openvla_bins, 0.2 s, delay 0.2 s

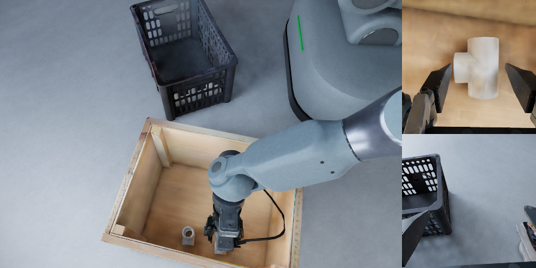R 78 -717 887, -79 41 45, -21 -88 43, 101. L 61 310 772, -1 73 68, -100 -5 4, 60. Camera 862, -2 -46 -89

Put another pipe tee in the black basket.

128 128 128 128 128 128 255 128 128 128 128 127 127 92
